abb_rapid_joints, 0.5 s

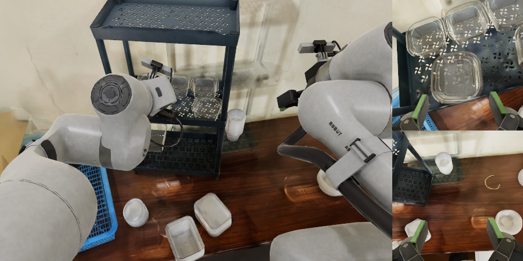R joints -3 -62 -8 -160 -2 127 -5, 355 -363 413, 50 2 -87, -1 -100 -3, 90. L joints 11 -32 -47 -149 -24 164 14, 462 17 361, 64 -17 -75, -45 -87 -19, 91. Camera -117 -2 925, 64 -12 -76, -18 -98 0
T_ROB_R: MoveAbsJ [-3.3,-62.0,-8.1,-159.6,-2.0,127.2,-4.8], vmax, fine, tool0;
T_ROB_R: g_MoveTo 90.1;
T_ROB_L: MoveAbsJ [10.7,-32.4,-47.5,-148.9,-23.9,163.7,13.9], vmax, fine, tool0;
T_ROB_L: g_MoveTo 90.8;

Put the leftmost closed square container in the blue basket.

T_ROB_L: MoveAbsJ [19.8,-26.0,-54.9,-143.4,-19.4,166.0,10.4], vmax, fine, tool0;
T_ROB_L: g_MoveTo 90.7;
